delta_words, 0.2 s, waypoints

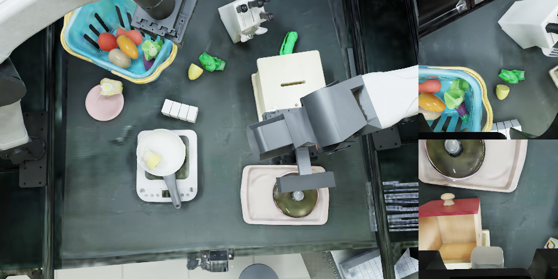R 144 571 113, -1 100 -1, -99 -2 -11, 36. L -93 542 284, 16 96 23, 92 -6 -39, 58. Camera 721, -1 99 13, 100 1 0

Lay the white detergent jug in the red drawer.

R right 65 up 3 near 17 tipaway 1 ccw 1 tipright 1 close 36 L right 22 down 9 near 9 tipaway 7 cw 31 tipleft 7 open 1
